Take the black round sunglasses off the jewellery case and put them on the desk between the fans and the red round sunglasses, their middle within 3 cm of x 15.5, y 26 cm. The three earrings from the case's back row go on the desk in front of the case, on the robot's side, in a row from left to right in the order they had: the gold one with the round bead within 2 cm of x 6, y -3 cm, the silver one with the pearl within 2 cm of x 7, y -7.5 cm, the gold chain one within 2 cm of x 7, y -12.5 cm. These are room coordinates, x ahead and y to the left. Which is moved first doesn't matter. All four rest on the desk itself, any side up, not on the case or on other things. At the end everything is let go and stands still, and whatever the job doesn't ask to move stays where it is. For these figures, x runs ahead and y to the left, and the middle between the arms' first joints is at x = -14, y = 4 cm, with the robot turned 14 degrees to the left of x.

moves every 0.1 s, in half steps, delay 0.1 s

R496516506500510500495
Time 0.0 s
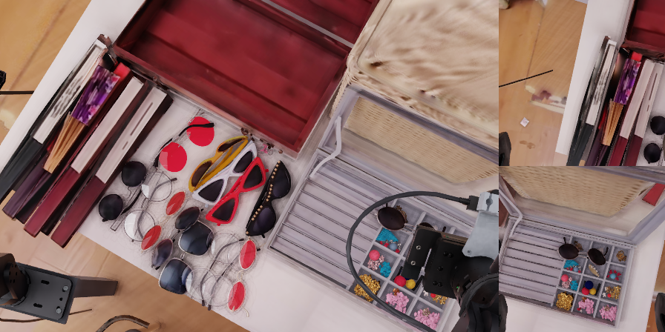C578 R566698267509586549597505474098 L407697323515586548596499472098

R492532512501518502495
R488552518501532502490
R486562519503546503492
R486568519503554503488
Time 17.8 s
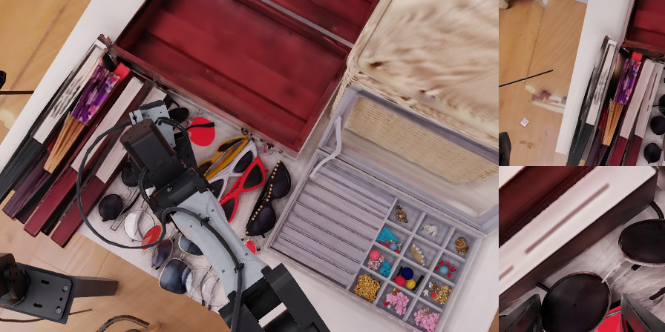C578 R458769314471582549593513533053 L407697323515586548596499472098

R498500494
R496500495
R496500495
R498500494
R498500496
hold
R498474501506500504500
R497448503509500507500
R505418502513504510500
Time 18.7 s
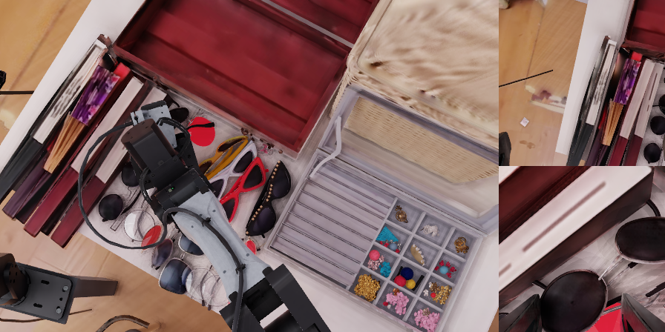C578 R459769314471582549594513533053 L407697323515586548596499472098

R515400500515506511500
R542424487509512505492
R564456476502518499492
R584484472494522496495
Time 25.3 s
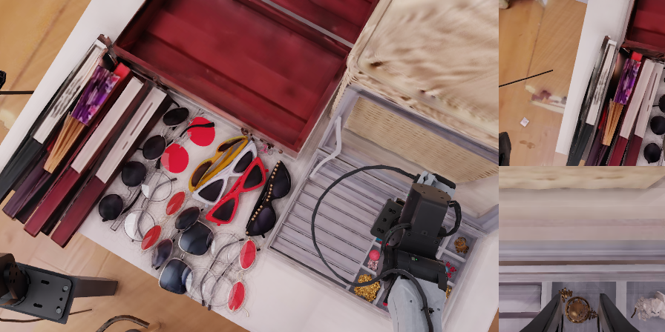C578 R568766285522586546588504452025 L407697323515586548596499472098

R496518495494500502500
R496516495494500500500
R498514494494500500500
R498510496
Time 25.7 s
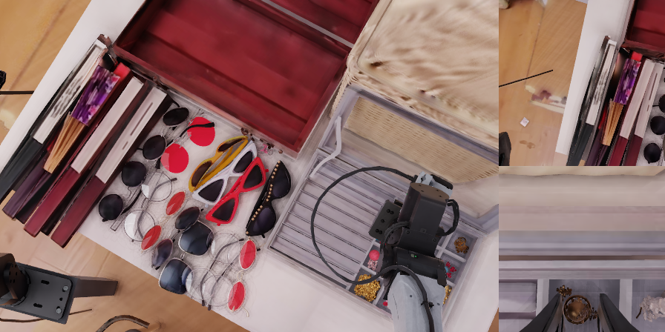C578 R568769284520588543588503452025 L407697323515586548596499472098

R497506497
hold
hold
hold
R497500499498500501475
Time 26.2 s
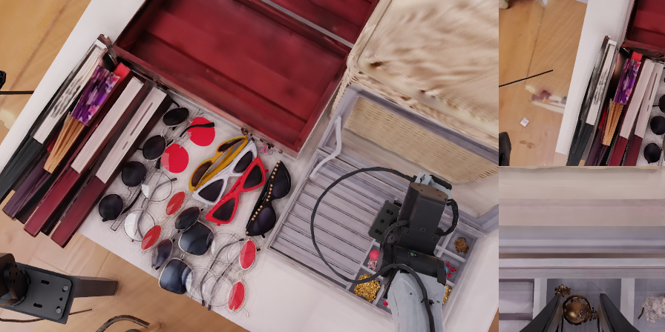C578 R568770284520588543588503452025 L407697323515586548596499472098

R497500499500500500475
R497500499500500500489
R499500498500500500489
R500500500500500500489
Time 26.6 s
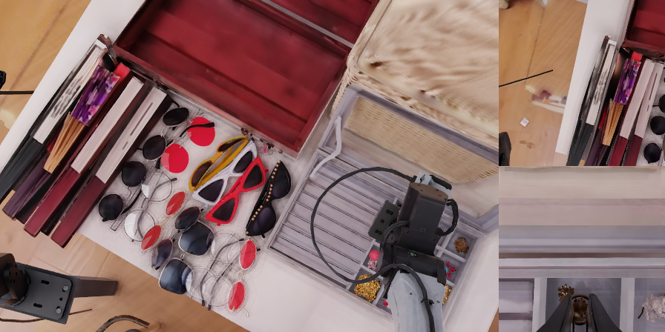C578 R568770284520588542588503452012 L407697323515586548596499472098

hold
R499472498508500499490
R498444496517500495490
R490412491527500493490
R482388492535500490490
R456416483523500493490
R436454474510502498490
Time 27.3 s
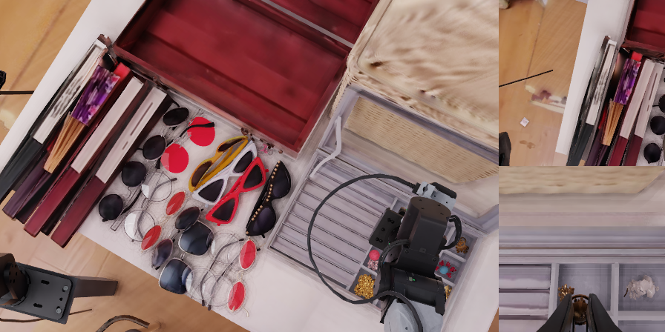C578 R565758282522582553589506454012 L407697323515586548596499472098

R427482465498504501490
R455488475500510500490
R459482478502512499490
R450484473500512500490
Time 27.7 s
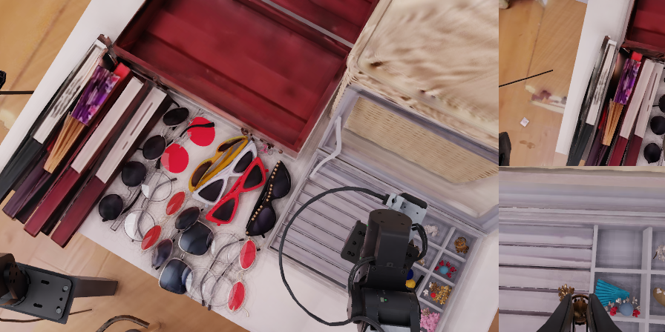C578 R553756277520583552590506457012 L407697323515586548596499472098

R435484468498510501490
R457482479504512498490
R458482481504514500490
R450480477504514498490
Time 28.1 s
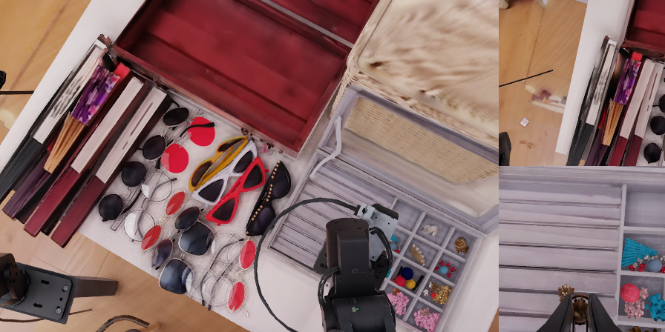C578 R543756271519586547590504457012 L407697323515586548596499472098

R436480474503512501490
R457472490509514501490
R455466497510514503490
R444464495510514503490
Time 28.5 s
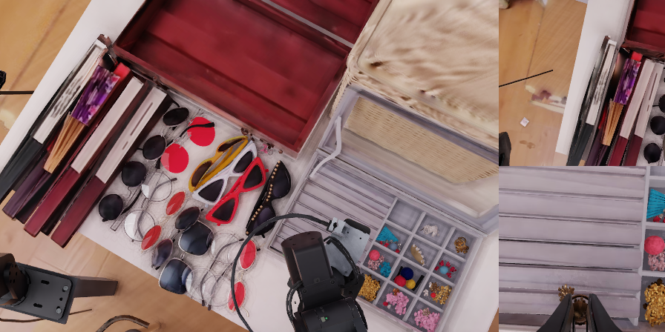C578 R533758263520589541590500457012 L407697323515586548596499472098

R427464491509512505490
R446470500510514504490
R447484502510516504490
R441496498509514505490
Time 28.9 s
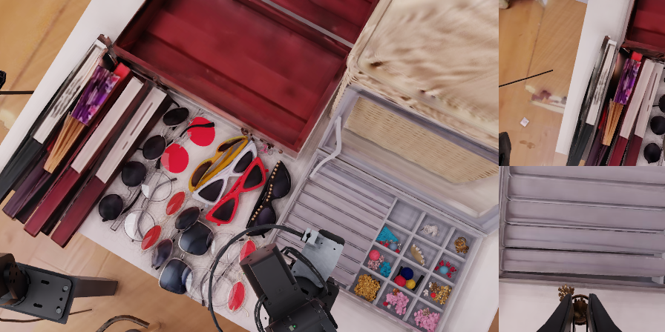C578 R523757259519590539590499457012 L407697323515586548596499472098

R435504494506512504490
R451516503507512506490
R467520514509512505490
R477524518510510504490
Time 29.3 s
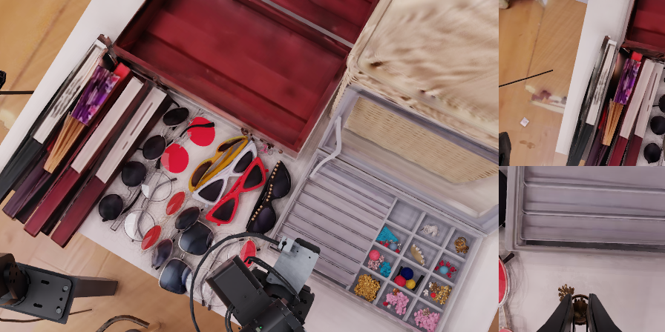C578 R515761255520591536590498456012 L407697323515586548596499472098

R486528508507506501490
R494524502504506498490
R499520503504504498490
R500516506506504498490
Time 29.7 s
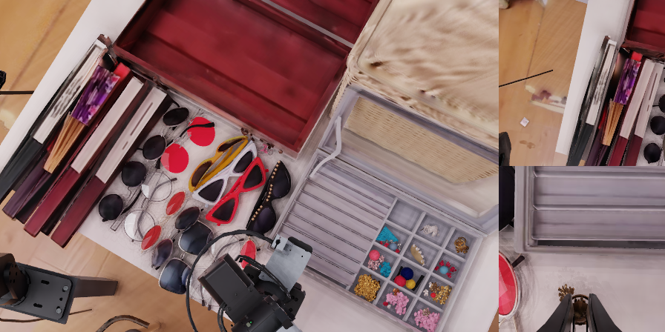C578 R512766257518591537588501453012 L407697323515586548596499472098

R502516506506502498490
R502514506
R502514506
R502514506
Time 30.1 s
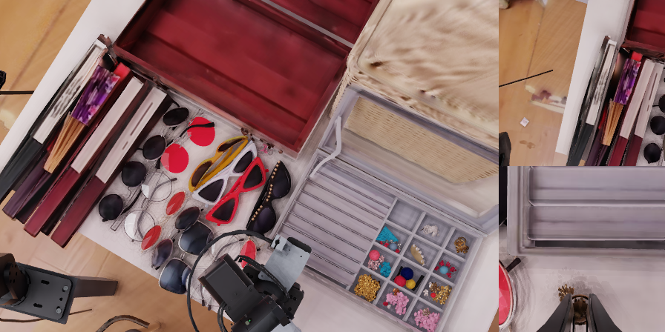C578 R512770257518591537588502453012 L407697323515586548596499472098

R504510505
R504504505
R502498506
R502498506
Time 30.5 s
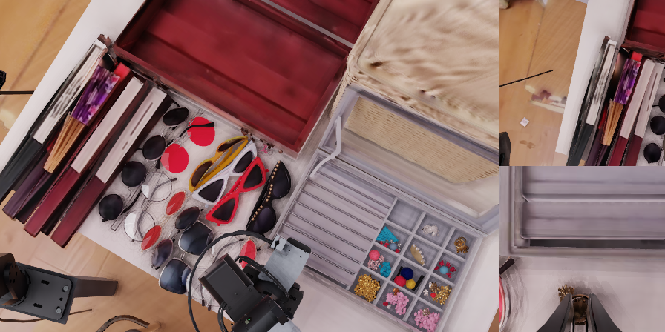C578 R512771257518591537588502453012 L407697323515586548596499472098

R502498506
R502498506503502497516
R502498504503502497516
R502498504502502499512
R499496503
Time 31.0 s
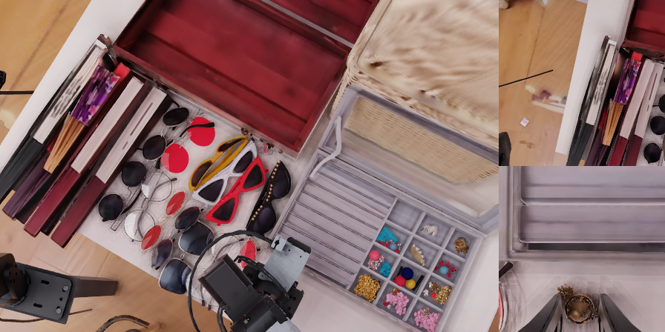C578 R512772258520590538588501452026 L407697323515586548596499472098

R499496503
R499496503
R499496503
R499496503
R499496503
R499496503
R499496503
R497496503
R496496502
R496496502
R497496503
R497496503
R497496503
R496498502
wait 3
R496472506504500505500
R493446509509500507500
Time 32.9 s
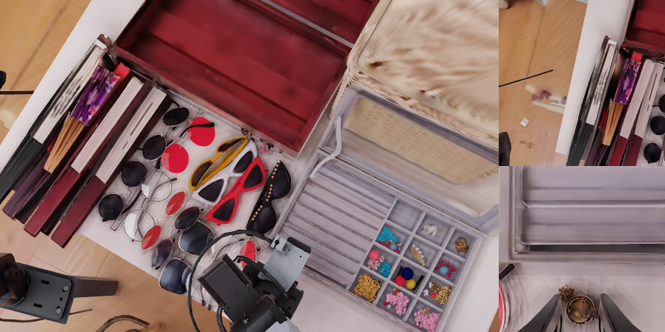C578 R512771258520590538588501452026 L407697323515586548596499472098

R503418514506500504500
R518408512501500497500
R544436519502498495500
R566466525505496496500
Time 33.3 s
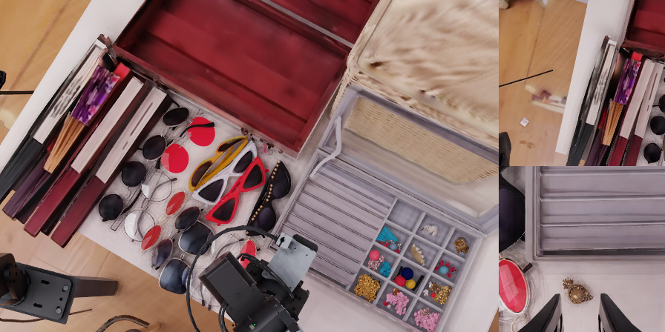C578 R514758259519590540587503450026 L407697323515586548596499472098

R584490520503494492500
R559504508499490492500
R561518497494488490500
R569524500494488491500
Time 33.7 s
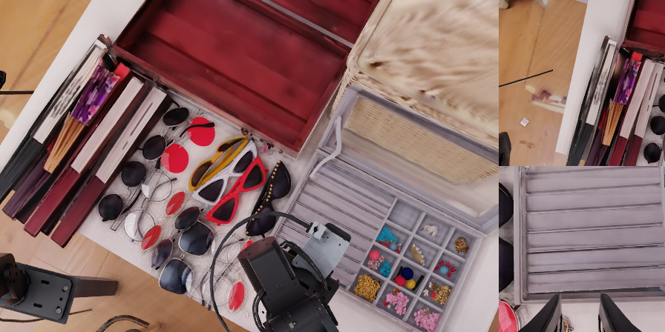C578 R524752264521587545585506448026 L407697323515586548596499472098

R585522502496490491500
R559522495494488491500
R556524494493484492500
R563526500493486494500
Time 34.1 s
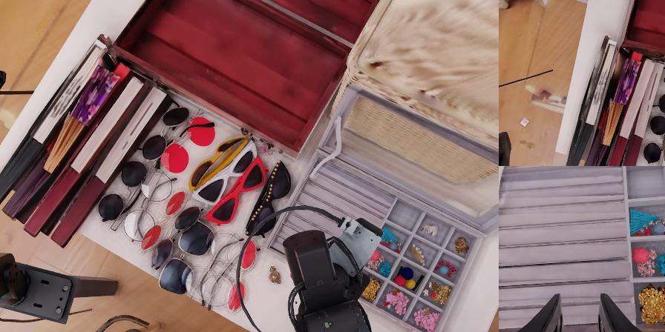C578 R537751267523585548585506448026 L407697323515586548596499472098

R579524502495488493500
R550526497491486495500
R548526496491484495500
R555526501494484496500
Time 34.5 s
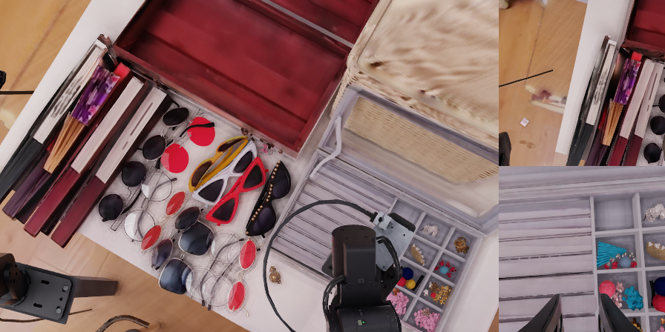C578 R549751270526583550585505447026 L407697323515586548596499472098

R572526503496486495500
R546530496493484499500
R540540499489482500500
R546546507490484502500
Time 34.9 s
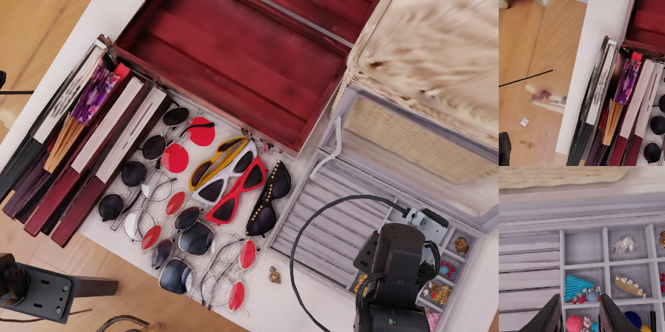C578 R561749272529580553585504447026 L407697323515586548596499472098

R560548510492486501500
R554548515492486501500
R544544517494484502500
R531540518494484502500
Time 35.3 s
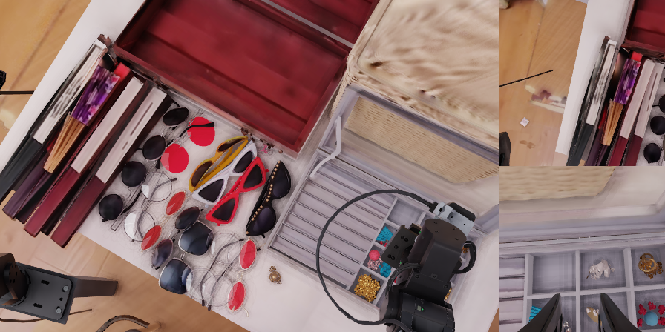C578 R572754275530580552585503447026 L407697323515586548596499472098

R525528520499486503500
R521520520499488503500
R511512517501490502500
R509512516501490502500
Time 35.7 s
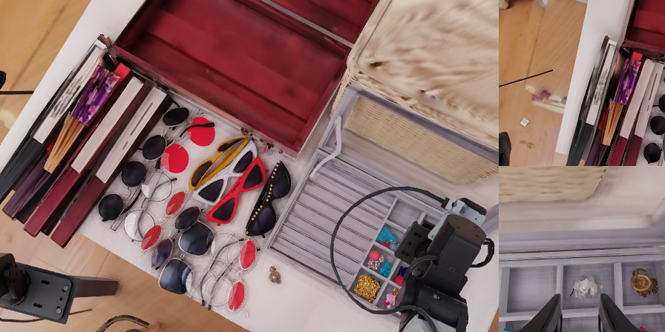C578 R577758276528581551586502449026 L407697323515586548596499472098

R509514516501492502500
R511516515499492503500
R510516513499492503500
R511514515501494502500
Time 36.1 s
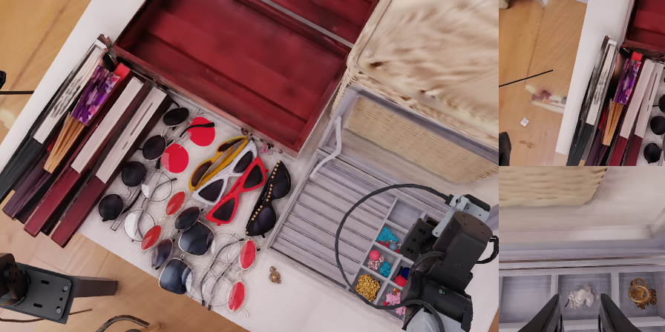C578 R580759278528581551587502450026 L407697323515586548596499472098

R511516515501494502500
R505514513501494502500
R501512508501494502500
R499508507502494504500
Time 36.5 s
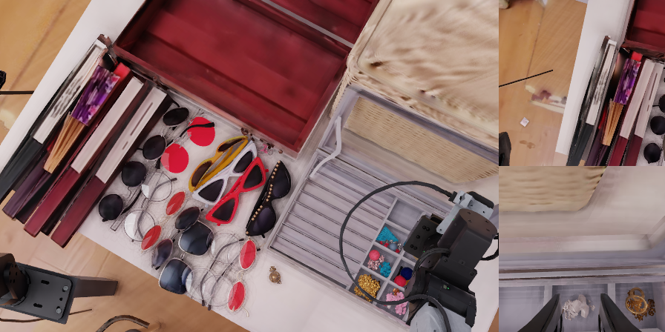C578 R582760279528581551587502450026 L407697323515586548596499472098

R498508505500494504500
R498508505500494504500
R498508505499494503500
R497510503499494503500
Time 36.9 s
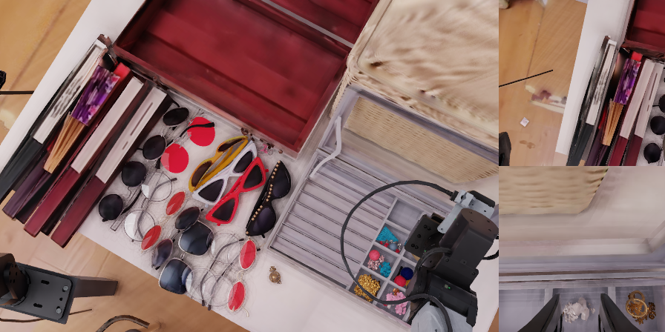C578 R582760279527581552587502451026 L407697323515586548596499472098

R499506503
hold
hold
hold
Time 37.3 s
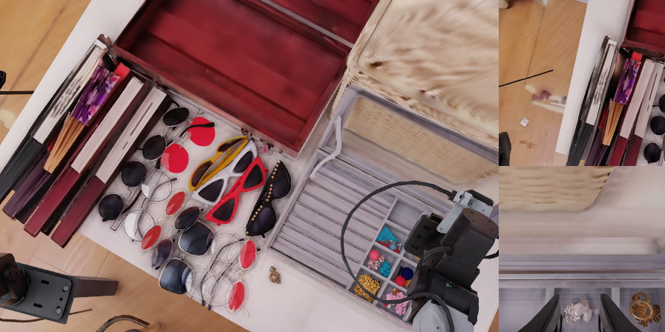C578 R581761280525581552588503453026 L407697323515586548596499472098

hold
hold
R499510498498502501500
R497520497494500502500
R495530493491500504500
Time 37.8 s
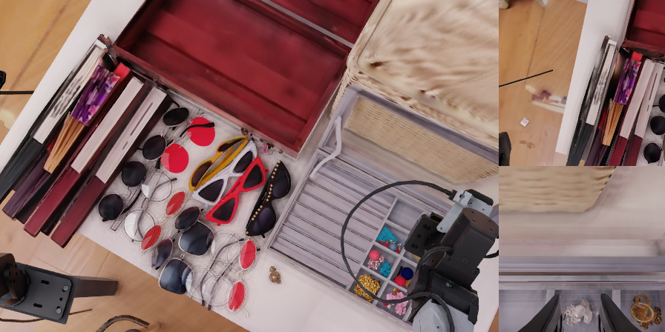C578 R581761280525582552588503453026 L407697323515586548596499472098

R494532491491500504500
R494526491493502503500
R495522493493502503500
R494524491493500503500
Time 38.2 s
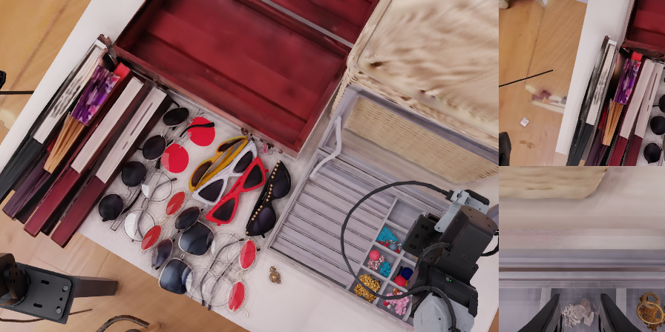C578 R581766279523584549588503453026 L407697323515586548596499472098

R495524493493500503500
R495520493493500503500
R495518493494502502500
R497512497
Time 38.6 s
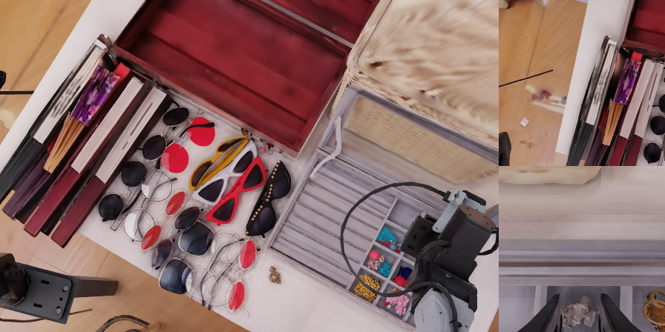C578 R581769278522586546588503453026 L407697323515586548596499472098

R497506497
R497504497
R497504497
R497504497
R497504497
R498504496
R498504496
R498504496
R498504496
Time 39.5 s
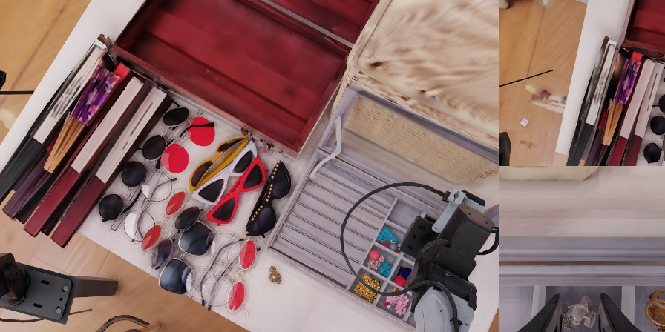C578 R581770278521586546588503452026 L407697323515586548596499472098

R498504496
R498502496
R498502496
R498502496
R498502496
R497502497
R497502497
R497502497
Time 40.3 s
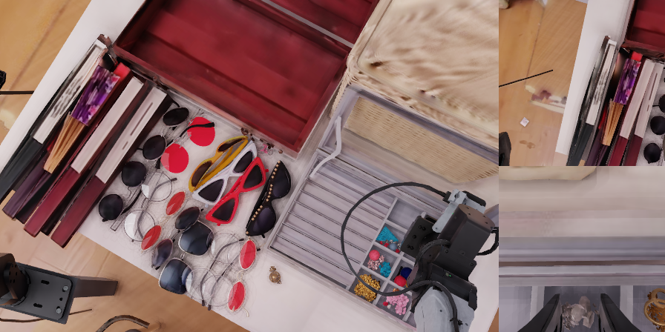C578 R581770278522586545588503452026 L407697323515586548596499472098

R497502497
R498502496
R499502498
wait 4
R499502498498498501474
R499502498500498500474
R499500498500498500489
R499502498500498500489
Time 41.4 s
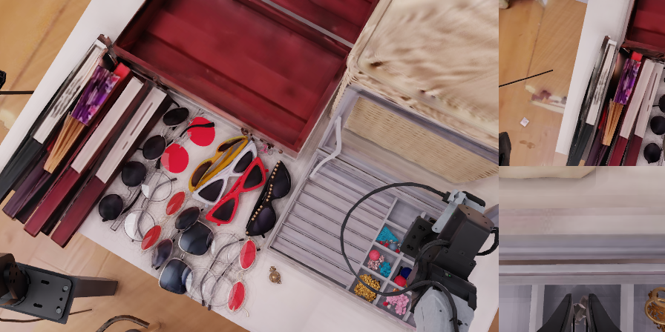C578 R581770278522587545588503452011 L407697323515586548596499472098

R500502500500500500489
R499502498
R499472498509500496490
R499444498516500491490
R490412496525500488490
R482388499532500483490
R456418488520500490490
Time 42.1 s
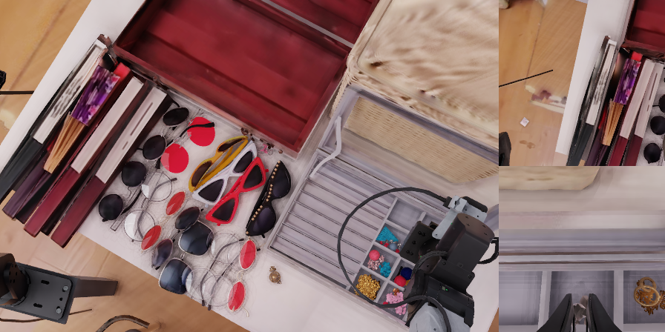C578 R579762277525582552588503452011 L407697323515586548596499472098

R436454476506500498490
R429482469496504502490
R454486478498508501490
R458482481500510500490
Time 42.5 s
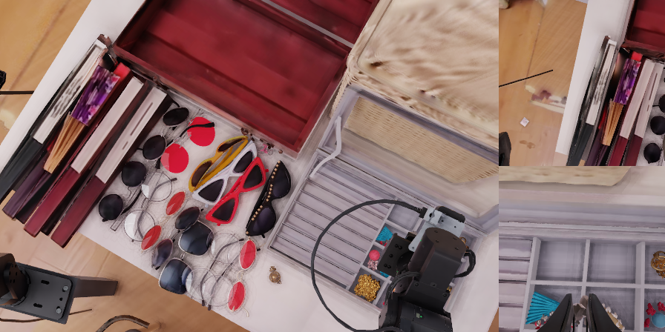C578 R568755273523581554590503457011 L407697323515586548596499472098

R449486475499512503490
R433486469497510503490
R455484480501512502490
R458484481501514502490
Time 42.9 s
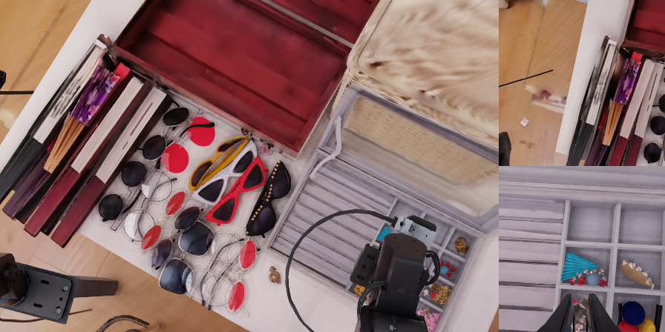C578 R557755268521584551591502458011 L407697323515586548596499472098

R449488475499514503490
R435484473499512503490
R455480484505514502490
R458478487505518502490
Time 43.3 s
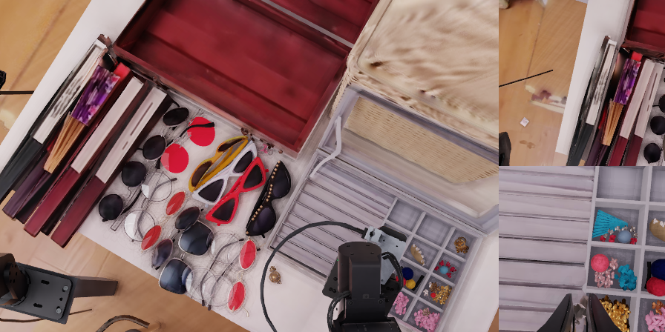C578 R546756262520587545591501459011 L407697323515586548596499472098

R448476484503516503490
R435474483503514503490
R451466501510516504490
R450476505511518506490
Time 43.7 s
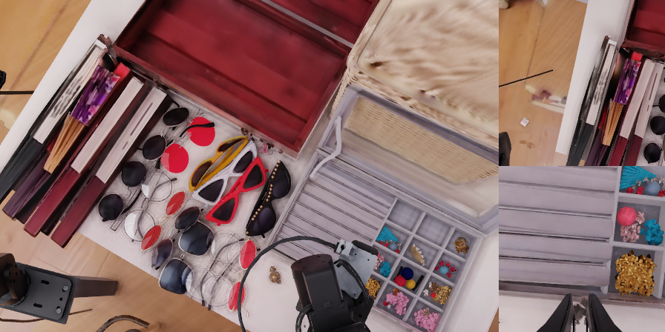C578 R536757255519590539591498459012 L407697323515586548596499472098

R444490501509518505490
R436498496505516507490
R450510505507516506490
R467516515511516506490
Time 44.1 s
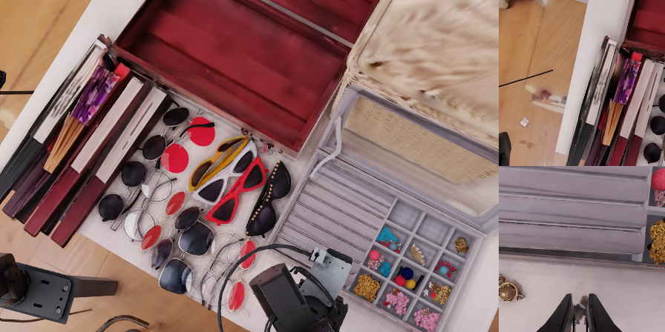C578 R526760251519591536591498458012 L407697323515586548596499472098

R480522519510514504490
R490528508507510501490
R497524503504508498490
R500518504504506498490
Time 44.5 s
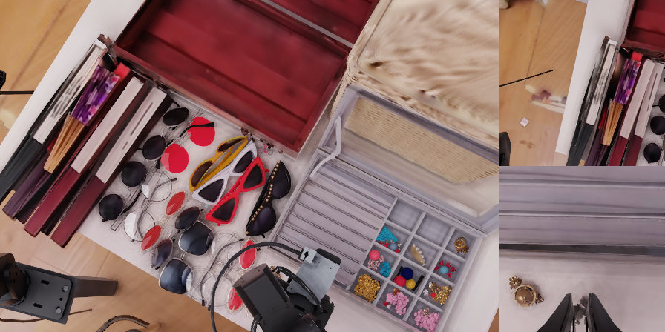C578 R522765252518591537589502454012 L407697323515586548596499472098

R501514508506506498490
R501514508506504498490
R503512507506504498490
R503512507506504498490
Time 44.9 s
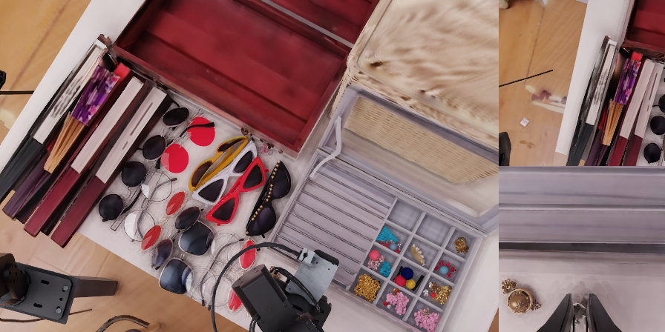C578 R522768252518591537588502453012 L407697323515586548596499472098

R504512509505504496490
R504508509503504497490
R503502507503504497490
R503496507506504498490
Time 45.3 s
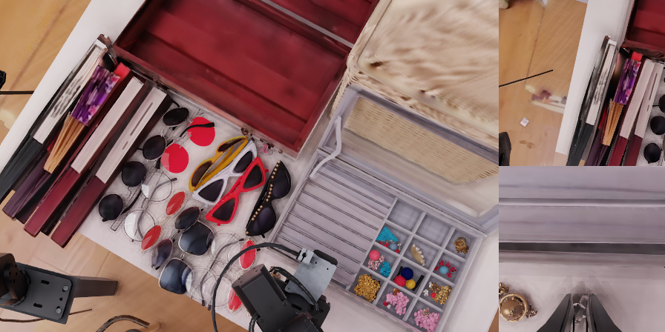C578 R522771252518591537588501453011 L407697323515586548596499472098

R504494509506504498490
R504494509506504498490
R502494510506504498516
R501494508506504498516
R500496506504502498513
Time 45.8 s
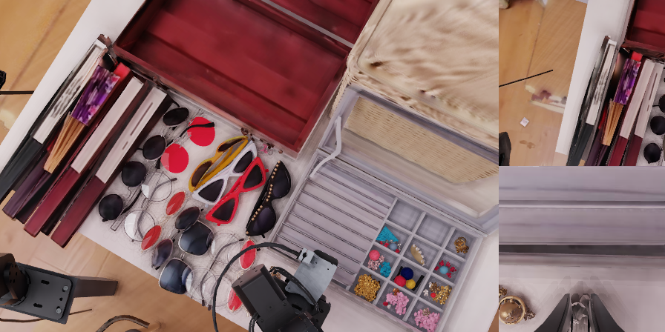C578 R522771253519591537588501453020 L407697323515586548596499472098

R499496507
R498496505
R497498503
R497496503
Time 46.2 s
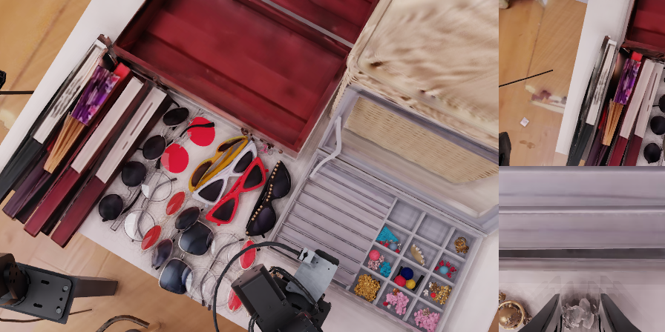C578 R523771253520590538588501452026 L407697323515586548596499472098

R497496503
R497496503
R497496503
R497496503
R497496503
R497496503
R497496503
R497498503
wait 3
R495476504506500504500
R493450509510500509500
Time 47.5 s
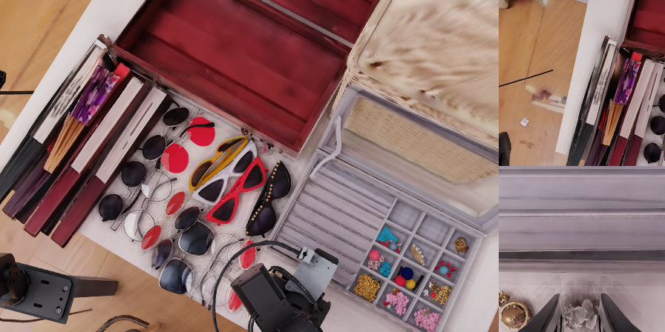C578 R522771254520590539588501452026 L407697323515586548596499472098

R506420510506500504500
R519404510499500498500
R547430513500500496500
R567462520505500496500
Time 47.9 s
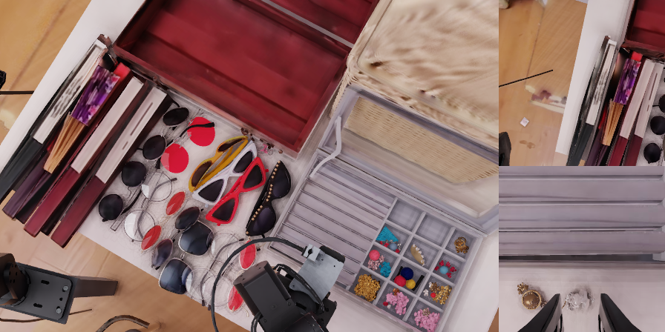C578 R524758255520590540587502451026 L407697323515586548596499472098

R583486513501498493500
R558498504498492494500
R558508498496490495500
R566514497496490495500
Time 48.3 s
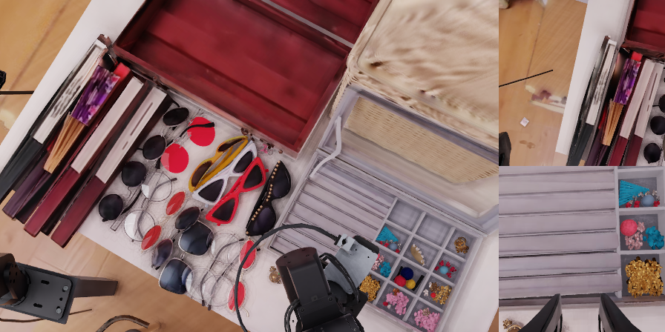C578 R535753259523587543585503448026 L407697323515586548596499472098

R581518497495492493500
R556522490491490495500
R553524491491488495500
R560524495494488496500
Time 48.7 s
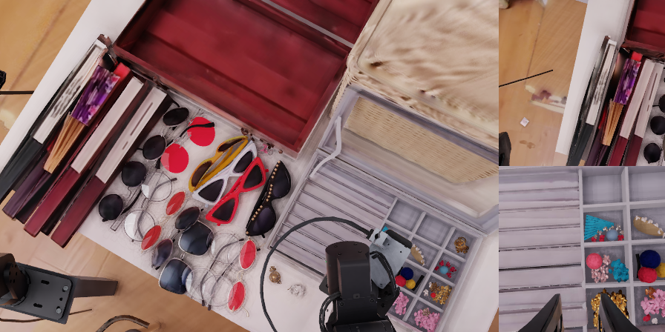C578 R548751262527585545585501447026 L407697323515586548596499472098

R575522498497490497500
R548524491493488499500
R545526493493486499495
R553526498494488500495
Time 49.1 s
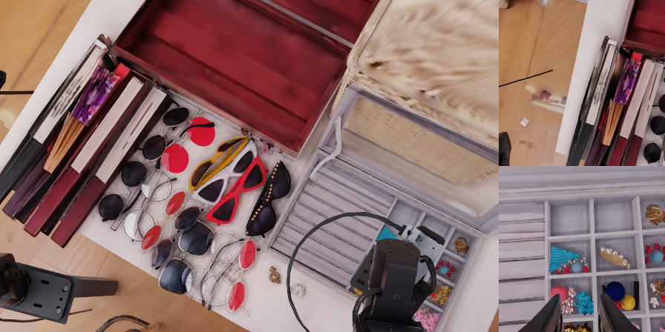C578 R560750264530583547585500447025 L407697323515586548596499472098

R569528500496490500500
R543528495494488500500
R540526503494488502500
R549526510497488503500
